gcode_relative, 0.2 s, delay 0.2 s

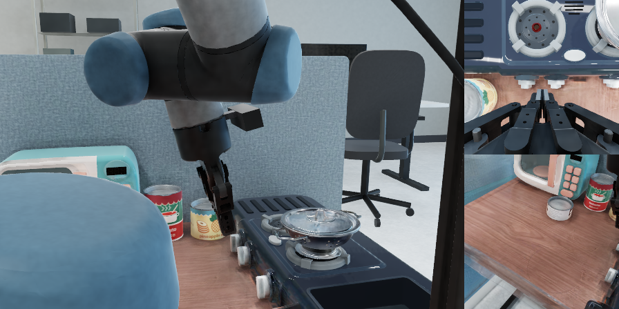R 381 -150 64, 1 -25 -97, -100 -4 0, 1. Camera -211 -50 287, 96 -18 -20, -18 -98 0

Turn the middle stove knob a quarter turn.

G91 G1 X0.0 Y-0.3 Z-0.1 A0.0 B0.0 C0.0 S0.5
